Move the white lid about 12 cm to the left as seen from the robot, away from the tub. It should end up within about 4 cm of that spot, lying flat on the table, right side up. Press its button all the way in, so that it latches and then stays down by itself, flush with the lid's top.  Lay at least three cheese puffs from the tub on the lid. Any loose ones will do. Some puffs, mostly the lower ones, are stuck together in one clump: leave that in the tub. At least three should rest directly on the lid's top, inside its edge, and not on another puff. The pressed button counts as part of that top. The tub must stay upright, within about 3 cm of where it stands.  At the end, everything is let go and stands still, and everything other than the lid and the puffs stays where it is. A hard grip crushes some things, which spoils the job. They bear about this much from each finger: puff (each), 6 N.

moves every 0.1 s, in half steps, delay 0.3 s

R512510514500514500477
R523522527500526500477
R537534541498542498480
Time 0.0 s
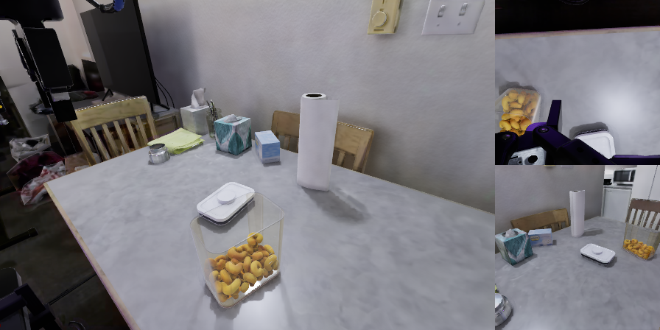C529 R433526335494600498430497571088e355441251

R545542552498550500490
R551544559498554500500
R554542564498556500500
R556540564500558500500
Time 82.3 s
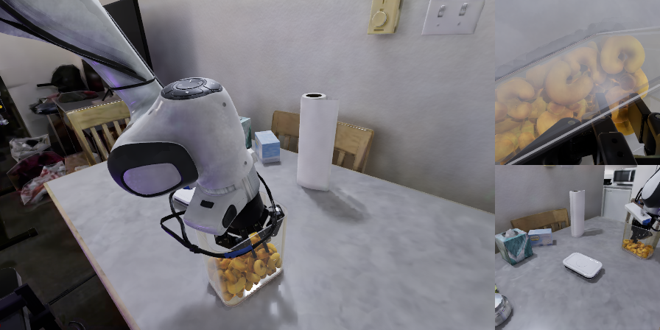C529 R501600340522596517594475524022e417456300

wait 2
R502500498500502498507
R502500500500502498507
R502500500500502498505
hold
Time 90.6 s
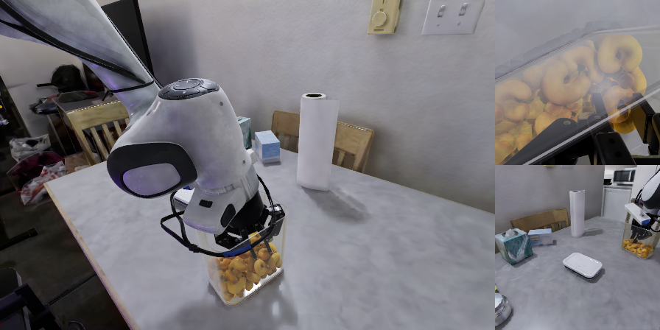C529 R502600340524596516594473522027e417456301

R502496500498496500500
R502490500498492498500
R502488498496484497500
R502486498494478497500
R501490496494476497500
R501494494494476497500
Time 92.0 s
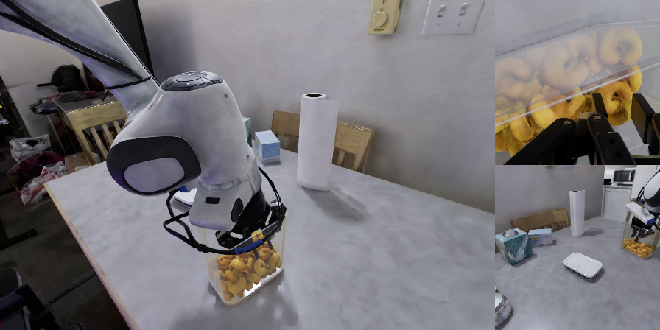C529 R503598339523596515589473536027e416455300

hold
hold
hold
hold
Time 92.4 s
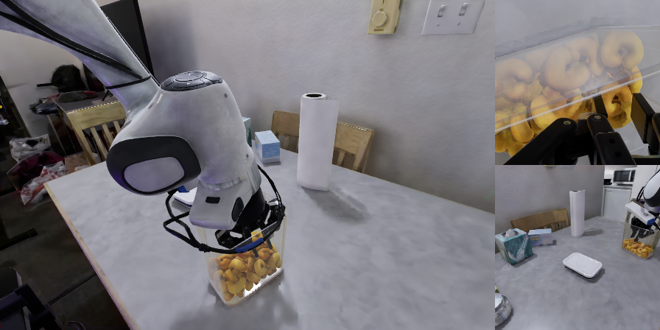C529 R503598339523596516589473537027e416455300

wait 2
R502504502500504498500
R504508503501510496500
R504514503501508496500
R505516505501508496500
R507518505501506496500
R509520505501506496500
R509522505501506496500
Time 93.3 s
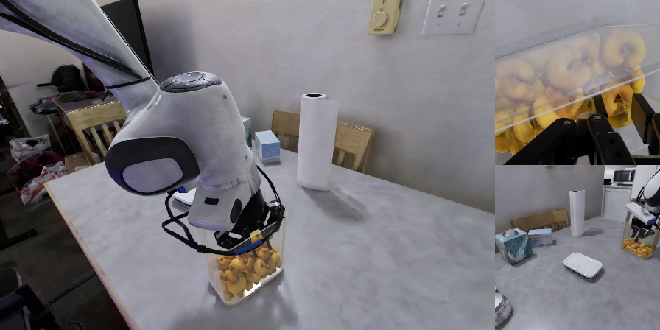C529 R502598339522596516590473536027e416455300

R512522504499506496500
R512522502499504494500
R512518500499504494500
R512518502499504494500
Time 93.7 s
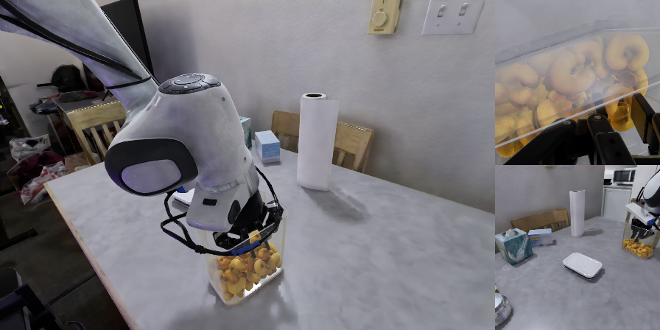C529 R501599339522596516590474535027e416455300

R512516502499504496500
R512514502501504496500
R512514502501504496500
R512514502501504496500
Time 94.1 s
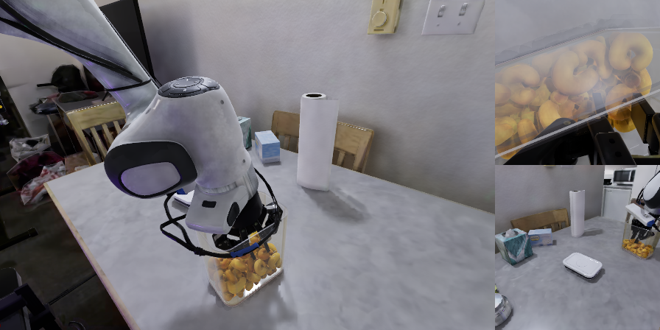C529 R501599339522596516590474535027e417456300

R512514502
R510512503
R508508503
R506506503
R506506503
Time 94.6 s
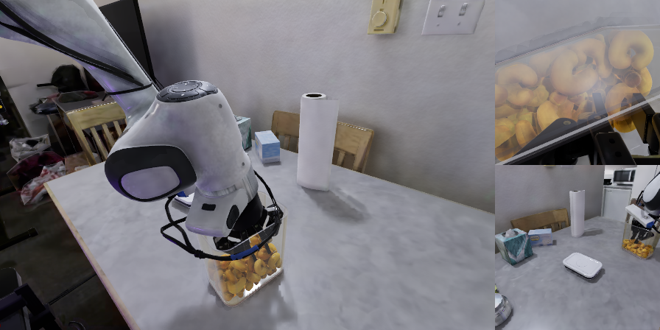C529 R502600339524596516590472534027e417456301

R506506503
R506506503
R504502503
R504498503
R504498503
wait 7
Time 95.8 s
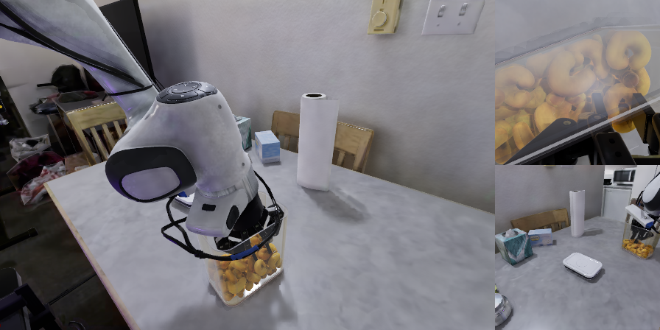C529 R502600339525596516590471533027e418457301

hold
hold
R496502497
R496502497
